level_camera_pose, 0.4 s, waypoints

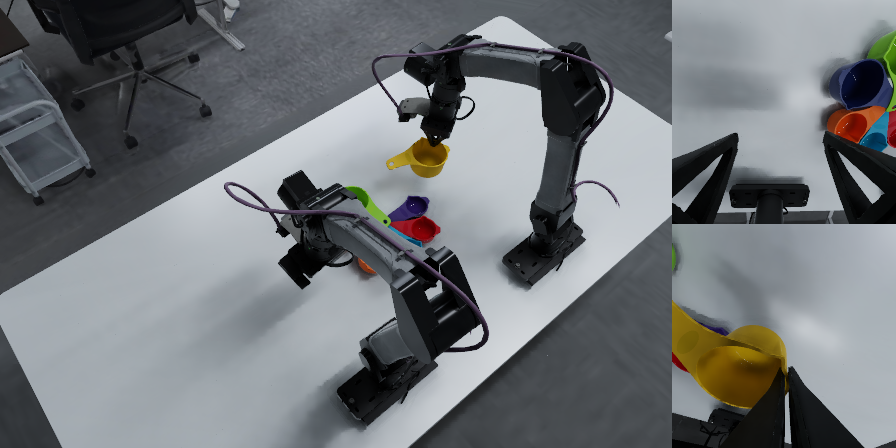R 236 951 851, -1 100 -2, 36 2 93, 3. L -29 938 518, -9 99 14, 73 -3 69, 89. Camera 1059, 1 84 55, 100 -1 0
R559738463499600498536502593003 L493735379491599514573497569089

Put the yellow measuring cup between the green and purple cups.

R544740456502600496484505599000
